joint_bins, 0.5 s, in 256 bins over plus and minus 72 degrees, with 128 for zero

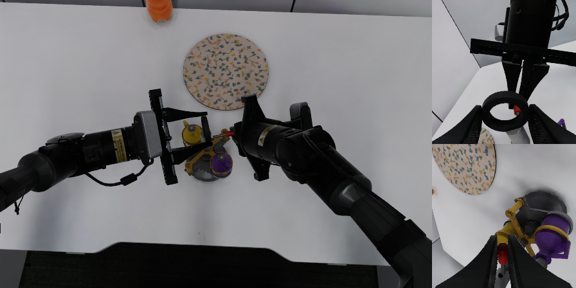R joints 33 100 -65 13 27 93, 360 -60 162, 42 38 -82, -83 -21 -52, 9. L joints -18 108 -51 65 -61 -9, 349 6 199, 29 -94 -17, -90 -21 -39, 45. Camera 104 -28 872, 31 1 -95, 4 -100 0

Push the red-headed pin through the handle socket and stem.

127 128 128 129 128 127 0 128 128 128 128 128 128 0
